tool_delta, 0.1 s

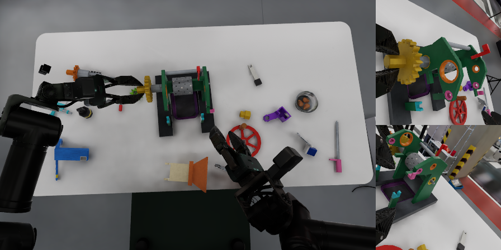R 89 706 106, -33 51 80, 71 69 -14, 65. L -156 743 236, 80 56 21, 9 24 -97, 22. Camera 867, -1 99 17, 100 1 0

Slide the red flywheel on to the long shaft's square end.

R498531477495498482499 L500500500500500500486
